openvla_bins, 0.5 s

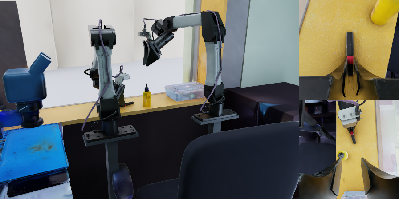R -20 -189 1341, -75 65 -10, -36 -28 89, 39. L -139 20 1361, 67 38 64, 58 26 -77, 12. Camera 474, -1 -95 -32

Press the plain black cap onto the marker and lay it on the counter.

128 128 128 128 128 128 116 128 125 128 131 128 128 117
